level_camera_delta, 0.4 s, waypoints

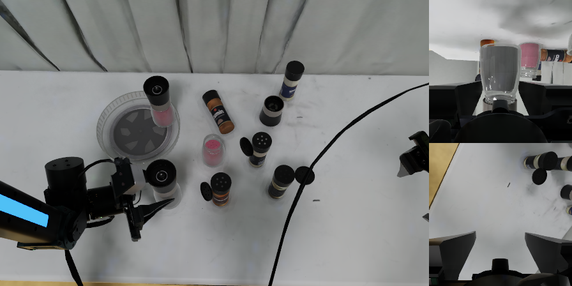R 296 471 142, -5 97 25, -49 -24 84, 68. L -103 632 204, 91 29 30, -33 3 94, 51. Camera 719, -1 90 44, 100 1 0

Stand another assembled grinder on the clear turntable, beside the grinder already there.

R500500500500500500501 L502491501504502499481
